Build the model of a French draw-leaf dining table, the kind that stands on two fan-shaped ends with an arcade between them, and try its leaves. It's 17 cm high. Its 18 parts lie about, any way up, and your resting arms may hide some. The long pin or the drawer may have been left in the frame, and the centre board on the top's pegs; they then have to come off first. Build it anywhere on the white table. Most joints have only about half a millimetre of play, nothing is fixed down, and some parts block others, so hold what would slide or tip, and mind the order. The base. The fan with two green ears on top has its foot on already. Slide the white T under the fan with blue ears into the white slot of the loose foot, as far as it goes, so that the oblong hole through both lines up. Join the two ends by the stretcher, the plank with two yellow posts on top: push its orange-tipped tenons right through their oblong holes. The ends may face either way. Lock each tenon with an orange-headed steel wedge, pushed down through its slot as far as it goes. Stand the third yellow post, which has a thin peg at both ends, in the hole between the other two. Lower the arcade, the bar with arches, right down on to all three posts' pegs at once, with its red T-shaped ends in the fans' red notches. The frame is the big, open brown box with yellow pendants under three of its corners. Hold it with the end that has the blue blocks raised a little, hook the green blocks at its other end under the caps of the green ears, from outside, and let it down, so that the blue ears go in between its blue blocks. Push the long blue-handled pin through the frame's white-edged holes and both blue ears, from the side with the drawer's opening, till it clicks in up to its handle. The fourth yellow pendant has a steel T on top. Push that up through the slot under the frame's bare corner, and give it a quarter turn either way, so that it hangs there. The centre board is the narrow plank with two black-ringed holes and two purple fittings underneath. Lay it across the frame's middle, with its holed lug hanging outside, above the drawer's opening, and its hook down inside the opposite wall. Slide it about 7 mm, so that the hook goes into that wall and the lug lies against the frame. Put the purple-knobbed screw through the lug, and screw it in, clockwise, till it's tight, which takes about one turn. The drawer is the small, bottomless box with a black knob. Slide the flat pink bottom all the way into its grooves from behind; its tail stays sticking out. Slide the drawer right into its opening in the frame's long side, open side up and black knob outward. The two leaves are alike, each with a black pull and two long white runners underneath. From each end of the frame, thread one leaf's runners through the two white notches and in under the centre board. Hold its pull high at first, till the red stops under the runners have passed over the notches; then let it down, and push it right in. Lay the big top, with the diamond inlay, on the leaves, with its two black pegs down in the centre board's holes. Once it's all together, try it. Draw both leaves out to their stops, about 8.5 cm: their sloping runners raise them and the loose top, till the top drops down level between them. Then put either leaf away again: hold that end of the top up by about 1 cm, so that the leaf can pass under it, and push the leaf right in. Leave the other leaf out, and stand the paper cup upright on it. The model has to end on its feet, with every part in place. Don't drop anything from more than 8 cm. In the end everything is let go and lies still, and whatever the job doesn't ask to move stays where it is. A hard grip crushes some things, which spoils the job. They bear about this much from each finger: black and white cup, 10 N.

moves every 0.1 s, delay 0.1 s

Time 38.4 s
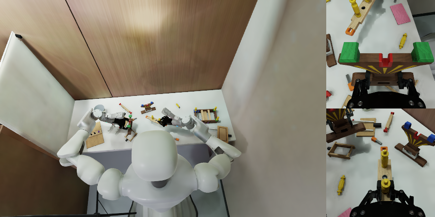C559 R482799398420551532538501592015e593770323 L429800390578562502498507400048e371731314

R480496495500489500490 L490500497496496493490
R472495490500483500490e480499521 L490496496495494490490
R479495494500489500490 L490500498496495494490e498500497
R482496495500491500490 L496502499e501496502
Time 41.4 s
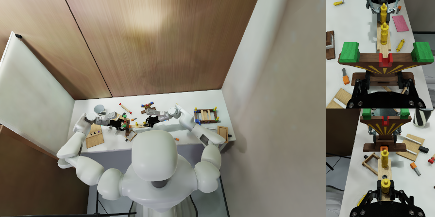C559 R456795388414551494493501600015e573766340 L424799388585552505507499400048e370731312

R495499501
R495499501
R494500501
R496500500
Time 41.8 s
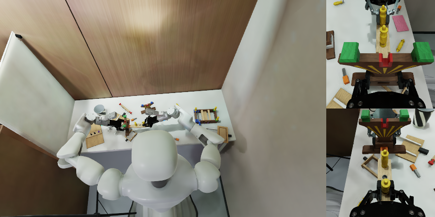C559 R454795389414551494493501600015e571766341 L424800388585552505507499400048e370731312

hold
hold
hold
R494500500
R489500500
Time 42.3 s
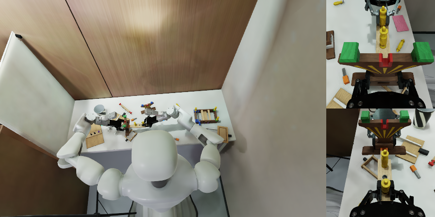C559 R453795389414551494493501600015e570766341 L424800388585552505507499400048e370731312

R487500500
R488500500
R493500500
R494501500
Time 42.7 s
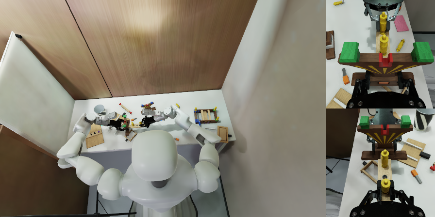C559 R448795388414551494493501600015e567766342 L424800388585552505507499400048e370731312

R493501500
R492500500
R495500500
R496500500
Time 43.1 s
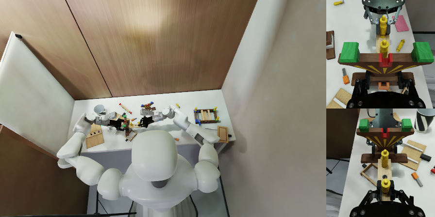C559 R446795388414551494493501600015e565766343 L424800388585552505507499400048e370731312

R496500500
R496500500
R496501500
R498501500
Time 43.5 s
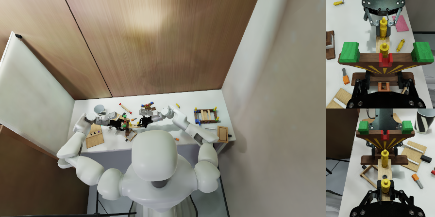C559 R444795388414551494493501600015e564766343 L424800388585552505507499400048e370731312

hold
hold
hold
R499500500500500500516
R499500500500500500516
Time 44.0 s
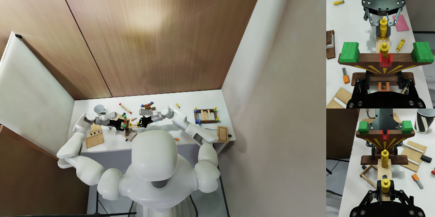C559 R444795388414551494493501600015e563766343 L424800388585552505507499400048e370731312

R499500499499500501513
hold
hold
hold
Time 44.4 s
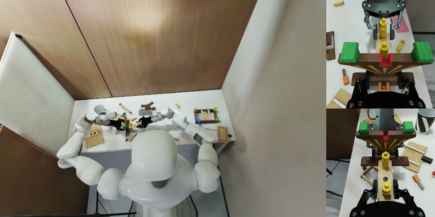C559 R444795388414550494493501600029e563767343 L424799388585552505507499400048e370731312

hold
R503499501
R505498500500500499500
R517491500
R527482501
R520487503
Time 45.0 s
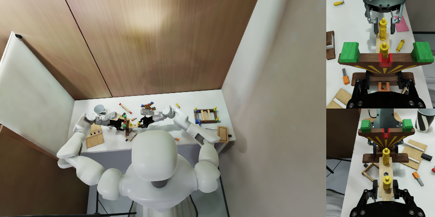C559 R448794388414551493493502600029e566766343 L424799388585552505507499400048e370731312

R505494501
R499499498
hold
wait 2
R502490509499508499534
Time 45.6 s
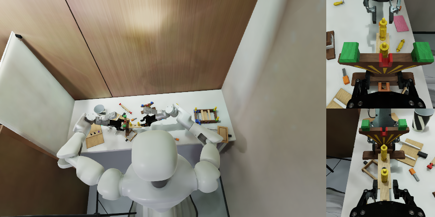C559 R452791389414551494494501600029e570765342 L424799388585552505507499400048e370731312

R504481518499516497534
R505480522499519497522
R505485521498518498506
R505495521498518498500
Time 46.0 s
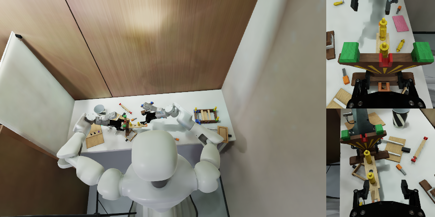C559 R454785396417555512516503599063e570766342 L424799388585552505507499400048e370731312

R504503521498519497500
R503509519498519497500
R503509519498518498500
R504510519497518498500
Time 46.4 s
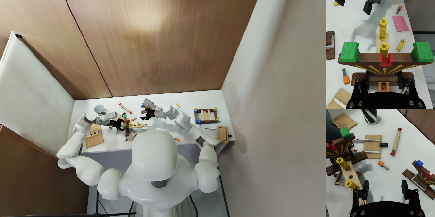C559 R456787406427560533544503590063e564772340 L424799388585552505507499400048e370731312

R504511520497519498500
R503511520498519498500e474513495
R504512519497518498500e474509496
R505514520497518497500
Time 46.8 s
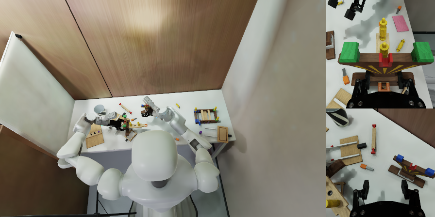C559 R458791415441563550567503574063e553779336 L424799388585552505507499400048e370731312

R504516520497519497500
R504523519497518497500
R503526516497516498500e481501498
R503523511498512498500e493497502
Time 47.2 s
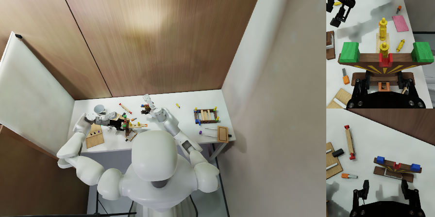C559 R460798424459567562585502553063e540782333 L424799388585552505507499400048e370731312

R503518509499508497500
R502515508499507498500
R502513507500506499500
R501511505500505499500e503494506
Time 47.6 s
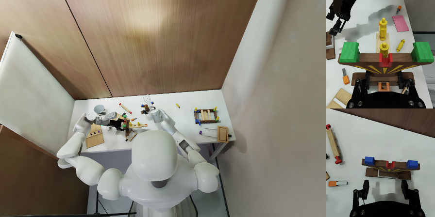C559 R461806428469569565591501542063e537781334 L424799388585552505507499400048e370731312

R502511504499504499500e507492509
R504507505500503498500
R504507505500503499500
R501507503500503499500
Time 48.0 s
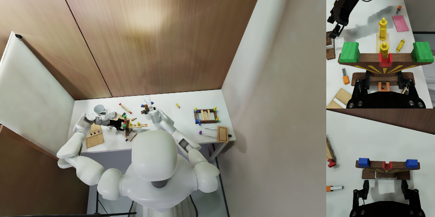C559 R461810430473570566593501537063e538779335 L424799388585552505507499400048e370731312

R501506503500503499500e503493506
R500506503e505492508
R504503504
R502501501
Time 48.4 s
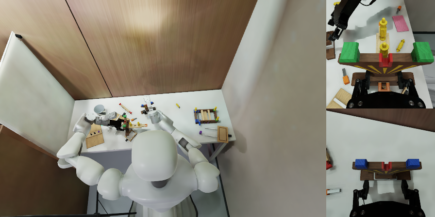C559 R461812430475570567594501534063e538777337 L424799388585552505507499400048e370731312

hold
hold
R499508509500501499500
R496517517
R497511511
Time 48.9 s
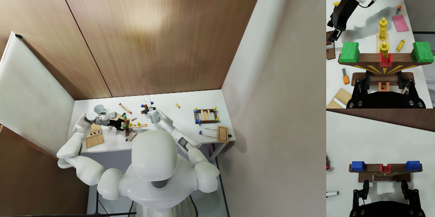C559 R461815433476571567594500534063e537776338 L424799388585552505507499400048e370731312

R498507508
R497509510
R498507507e498489507
R499503504e501491507
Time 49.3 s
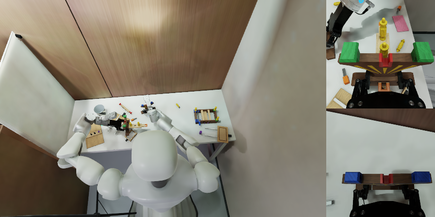C559 R459819436476571567594500533063e534773339 L424799388585552505507499400048e370731312

R502500504501501499460
R502501502500501500460
R500501500500500500460
R500500500500500500460
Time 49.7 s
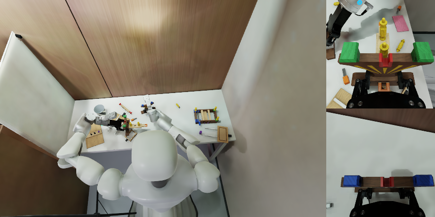C559 R459819438477570567594500533048e534771341 L424799388585552505507499400048e370731312

R500500500500500500460
R500500500500500500460
R500498500
R500496500
R500483500
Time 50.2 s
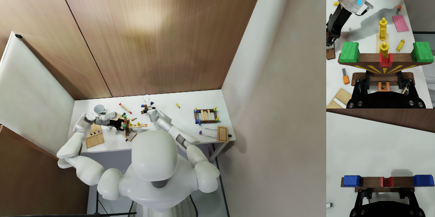C559 R459819437477571567594500533048e534771341 L424799388585552505507499400048e370731312

R500471501
R500478503
R500492502e504494504
Re504496503
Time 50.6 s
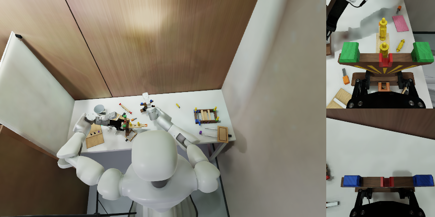C559 R459812437476571567594500533048e535770342 L424799388585552505507499400048e370731312

R502498502
R502498501
R502499501
hold
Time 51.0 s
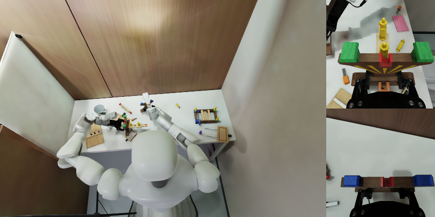C559 R459812437477571567594500533048e537769343 L424799388585552505507499400048e370731312

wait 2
R513501495500492500490
R526501490500483500490
R537504490500481499490
R534503489500481499490
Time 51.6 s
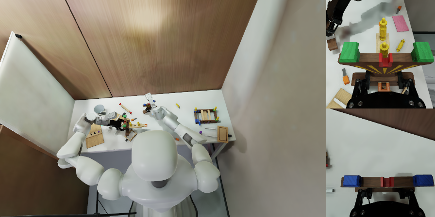C559 R466812435466571562588500548048e548769343 L424799388585552505507499400048e370731312

R533501489500481499490
R534501490501481499490
R534501490501481499490
R534502489500481499490
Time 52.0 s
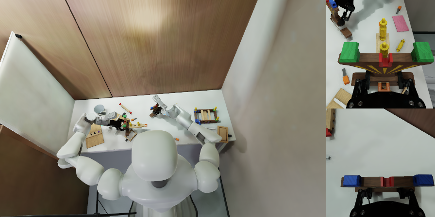C559 R478813430449571550570500571048e569763343 L424799388585552505507499400048e370731312

R535501490500482499490 Le502494503
R535502490500482499490 Le502493503
R535502490500481499490
R535503490500481499490
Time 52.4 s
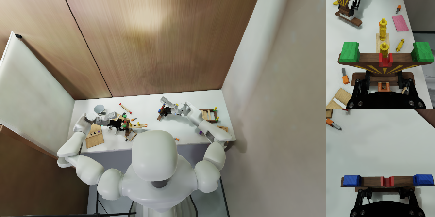C559 R491814425437570533547500588048e581755342 L424799388585552505506499400048e370730313

R531502493500485499490 L513504507
R525502494500488499490 L526508513
R521501494500489500490 L533510514
R515501496500493500490 L521507509
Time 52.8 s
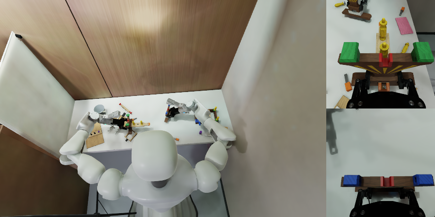C559 R502815422431571518525500597048e584751341 L430801392585552506507500400048e373731317

R516501496500493499490 L521508509
R517501493500489500490 L527509514
R521501495500489500490 L534510514
R514501497500493499490 L522507509
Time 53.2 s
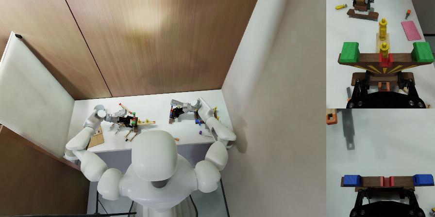C559 R510815419430571508511500599048e584749342 L441804397585552506507499400048e378733323

R512500497500493499490 L521507510
R514500493500489500490 L526509514
R518501494499489500490 L533510515
R512501497499494500490 L521508509
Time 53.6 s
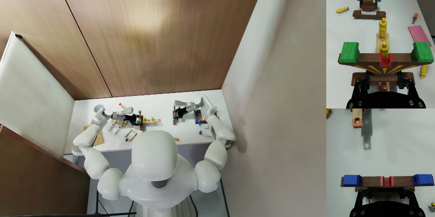C559 R516816417430571498497500600048e582749343 L451808403585552505507499400048e384735329

R503500500 L521507510
L526509514
L532509514
L522507510
